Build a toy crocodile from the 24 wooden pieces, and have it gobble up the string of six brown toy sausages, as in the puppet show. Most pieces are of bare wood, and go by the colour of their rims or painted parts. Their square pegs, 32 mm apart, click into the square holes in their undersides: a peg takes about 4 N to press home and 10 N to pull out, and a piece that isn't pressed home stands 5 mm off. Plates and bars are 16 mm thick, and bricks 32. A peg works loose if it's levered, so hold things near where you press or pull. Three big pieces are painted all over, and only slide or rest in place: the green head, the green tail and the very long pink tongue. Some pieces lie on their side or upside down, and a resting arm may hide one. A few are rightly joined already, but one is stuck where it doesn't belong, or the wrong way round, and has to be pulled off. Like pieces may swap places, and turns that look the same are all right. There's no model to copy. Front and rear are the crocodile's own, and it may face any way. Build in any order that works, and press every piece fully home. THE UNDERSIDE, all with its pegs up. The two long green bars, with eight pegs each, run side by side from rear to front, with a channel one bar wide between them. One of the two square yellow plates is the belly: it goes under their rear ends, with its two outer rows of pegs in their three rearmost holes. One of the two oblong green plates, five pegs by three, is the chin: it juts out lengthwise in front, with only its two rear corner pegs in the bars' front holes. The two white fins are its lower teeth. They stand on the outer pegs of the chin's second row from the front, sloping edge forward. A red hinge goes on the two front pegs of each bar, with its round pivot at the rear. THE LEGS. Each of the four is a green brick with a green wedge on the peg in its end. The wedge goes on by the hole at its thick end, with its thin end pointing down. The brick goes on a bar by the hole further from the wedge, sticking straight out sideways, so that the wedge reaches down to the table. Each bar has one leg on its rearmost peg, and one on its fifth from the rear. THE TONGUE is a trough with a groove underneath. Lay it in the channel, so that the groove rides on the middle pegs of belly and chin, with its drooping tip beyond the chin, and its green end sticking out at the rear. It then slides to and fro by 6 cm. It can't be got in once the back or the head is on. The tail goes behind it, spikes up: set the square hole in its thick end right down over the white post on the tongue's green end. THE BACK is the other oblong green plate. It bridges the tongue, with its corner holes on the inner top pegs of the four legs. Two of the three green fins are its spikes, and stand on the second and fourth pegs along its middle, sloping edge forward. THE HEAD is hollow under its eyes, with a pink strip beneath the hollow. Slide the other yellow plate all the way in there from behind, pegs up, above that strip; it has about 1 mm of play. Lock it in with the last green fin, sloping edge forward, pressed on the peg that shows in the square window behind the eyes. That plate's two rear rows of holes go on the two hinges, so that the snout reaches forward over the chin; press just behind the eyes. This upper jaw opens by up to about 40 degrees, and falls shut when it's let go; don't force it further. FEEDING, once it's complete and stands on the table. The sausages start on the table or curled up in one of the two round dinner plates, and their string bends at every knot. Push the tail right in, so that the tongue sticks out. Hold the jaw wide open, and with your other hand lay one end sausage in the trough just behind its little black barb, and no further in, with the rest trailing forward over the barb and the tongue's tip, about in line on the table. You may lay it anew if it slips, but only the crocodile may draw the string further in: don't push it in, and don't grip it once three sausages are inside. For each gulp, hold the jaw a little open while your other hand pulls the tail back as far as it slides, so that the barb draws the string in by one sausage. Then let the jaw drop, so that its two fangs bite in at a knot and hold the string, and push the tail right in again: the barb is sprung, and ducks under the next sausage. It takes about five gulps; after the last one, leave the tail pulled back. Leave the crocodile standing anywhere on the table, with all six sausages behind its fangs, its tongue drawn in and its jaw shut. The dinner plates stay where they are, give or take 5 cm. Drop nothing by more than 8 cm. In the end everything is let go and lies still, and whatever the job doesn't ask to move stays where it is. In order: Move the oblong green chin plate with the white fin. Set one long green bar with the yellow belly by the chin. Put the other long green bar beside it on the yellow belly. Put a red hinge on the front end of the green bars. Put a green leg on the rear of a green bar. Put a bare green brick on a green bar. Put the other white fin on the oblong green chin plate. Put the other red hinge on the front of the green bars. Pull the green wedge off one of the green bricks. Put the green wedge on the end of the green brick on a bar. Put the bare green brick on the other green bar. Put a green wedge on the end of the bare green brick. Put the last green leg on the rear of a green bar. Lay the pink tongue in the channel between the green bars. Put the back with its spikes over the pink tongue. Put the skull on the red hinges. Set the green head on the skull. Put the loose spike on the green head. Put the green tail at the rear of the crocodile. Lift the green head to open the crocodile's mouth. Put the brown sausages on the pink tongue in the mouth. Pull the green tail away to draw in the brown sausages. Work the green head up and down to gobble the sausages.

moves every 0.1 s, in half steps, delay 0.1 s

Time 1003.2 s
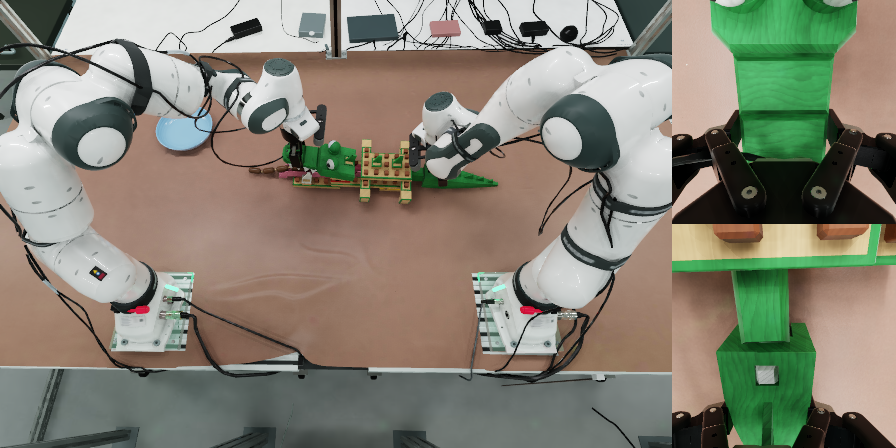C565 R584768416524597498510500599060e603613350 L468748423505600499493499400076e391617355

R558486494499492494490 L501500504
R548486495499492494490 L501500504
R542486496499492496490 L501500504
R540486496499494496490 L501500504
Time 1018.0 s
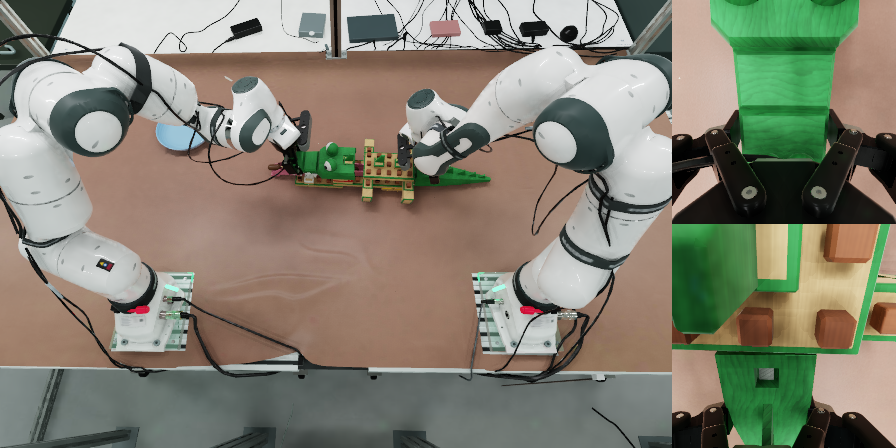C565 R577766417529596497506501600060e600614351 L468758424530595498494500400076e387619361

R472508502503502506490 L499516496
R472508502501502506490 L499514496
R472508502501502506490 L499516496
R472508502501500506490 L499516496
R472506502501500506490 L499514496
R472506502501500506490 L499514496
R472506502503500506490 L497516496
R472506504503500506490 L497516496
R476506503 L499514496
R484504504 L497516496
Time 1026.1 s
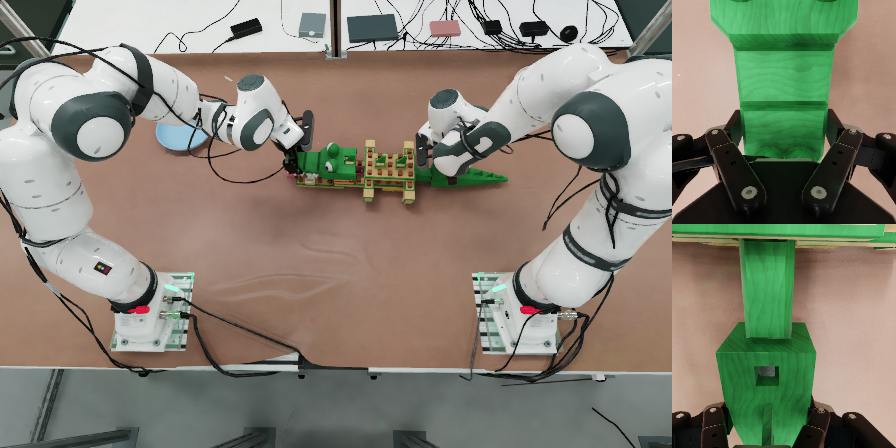C565 R589765416528596497505501600060e606612349 L468756423525597499494500400075e388618359

R410514509503502506490 L508526497499500490460
R412514508503502506490 L508526497499500490490
R416514508503504506490 L508524497497500494490
R420514507501504506490 L508526497
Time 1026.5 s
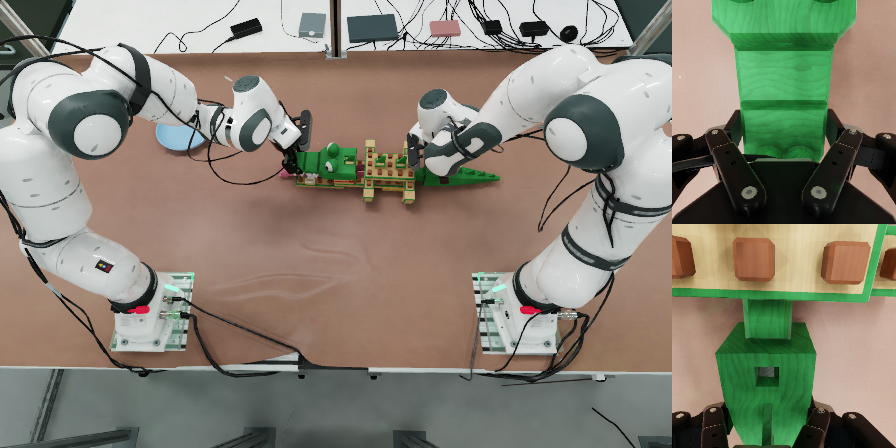C565 R583765417529596498505501600060e603613350 L468756423529596499494500400075e387618360

R422512507501504506490 L508526497
R426512506501502508490 L508526497
R428512506503502508490 L508526497
R434512505503502508490 L508526497
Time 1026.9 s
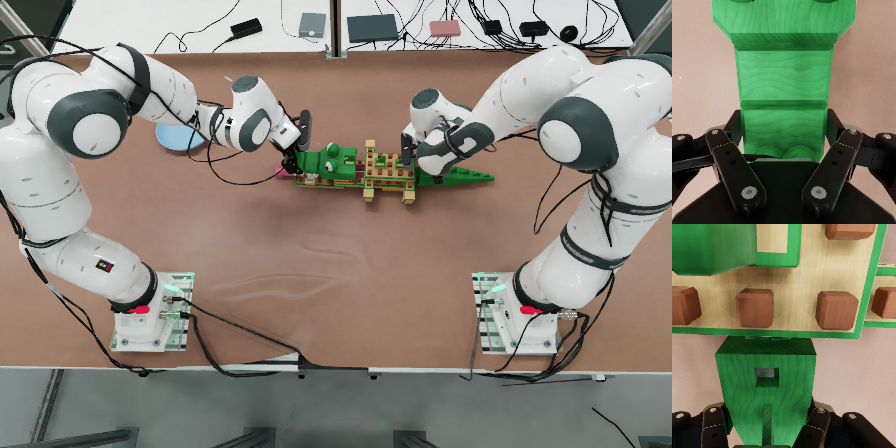C565 R579765417529596497505501600060e601613350 L468756423529596499494500400075e387618360

R440512504503504508490 L508526497
R452512505501504508490 L508526497
R460512504501504508490 L508526497
R466512503501502508490 L508526497
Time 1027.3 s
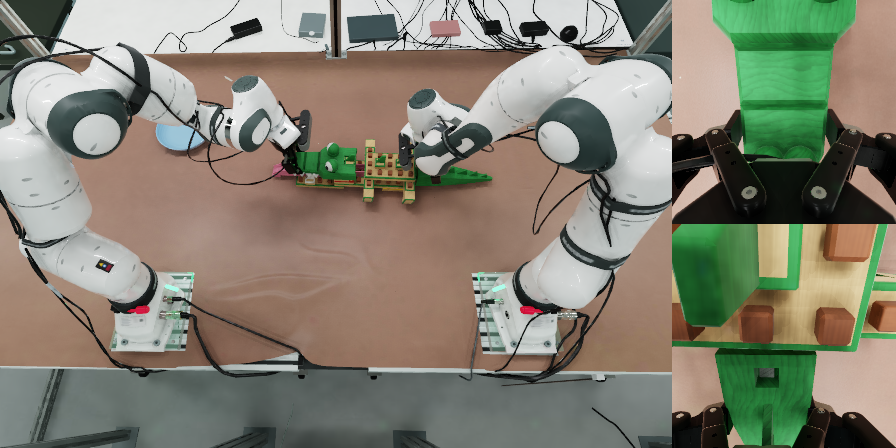C565 R578765417529596498505501600060e601614350 L468756423529596499494500400075e387618360

R472512504501502508490 L508526497
R472512504501502508490 L508526497
R472512504501502508490 L508526497
R472512504501502508490 L508526497
R472512502501502508490 L508526497
R472512504501502508490 L508526497
R474512504 L508526497
R479508505 L508526497
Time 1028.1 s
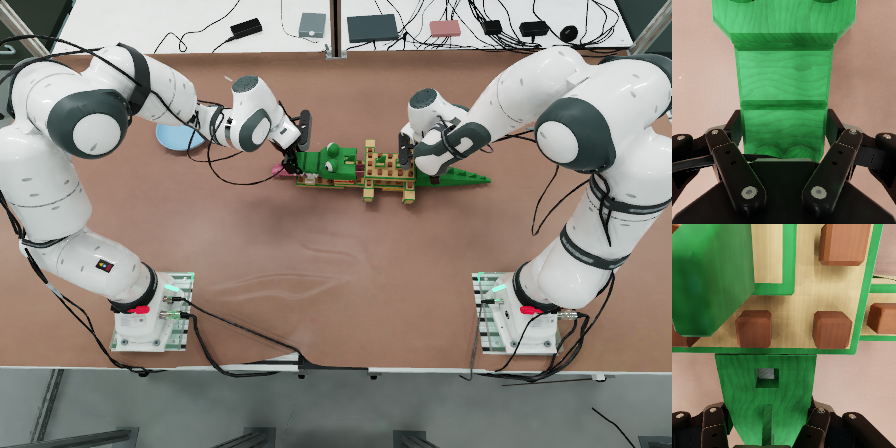C565 R577766417527596497508501600060e600614351 L468756423529596499494500400075e387618360

R480506505 L508526497
R482502505 L508526497
R484500504 L508526497
R488500504 L508526497
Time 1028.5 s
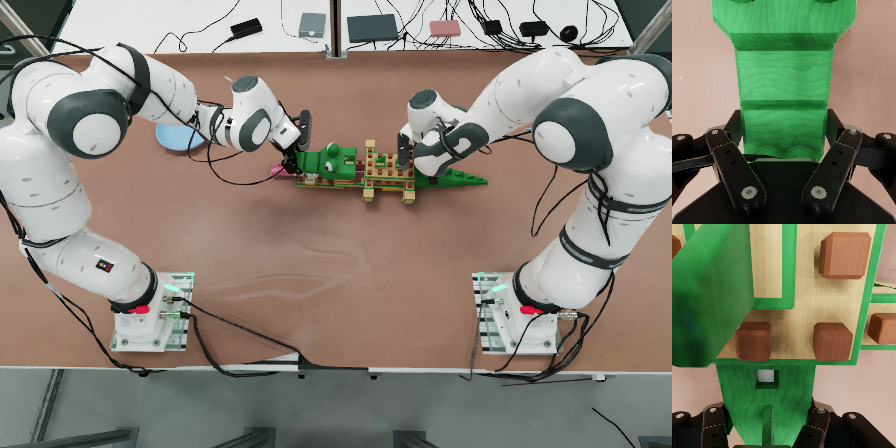C565 R575767417526597497507501600060e600614351 L468756423529596499494500400075e387618360

R492500503 L508526497
R492500503 L508526497
R496498501 L506500499499500508490
R500496498 L502474500501500518490
L506460499502500528490
L508448499503500534490
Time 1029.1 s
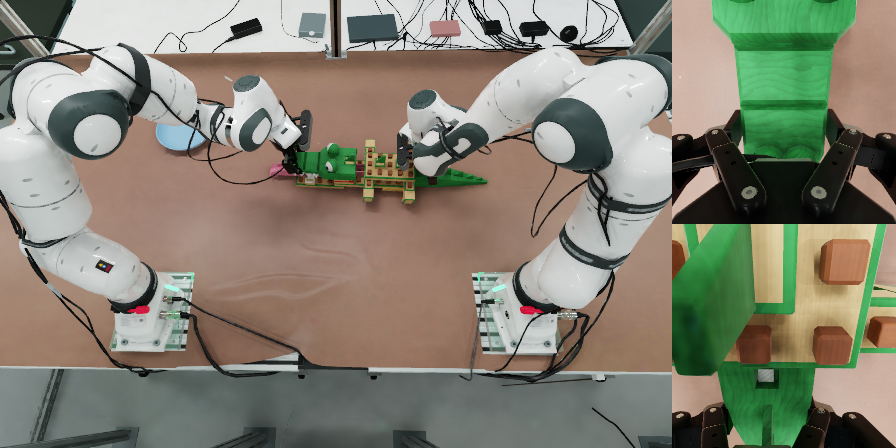C565 R575767417526597497507501600060e600614351 L468756423525597498494500400075e388618359

L510438499503500536490
R500496498 L514436498505500538490
R510496497 L512450500504500528490
R522496497 L510464501505500520490
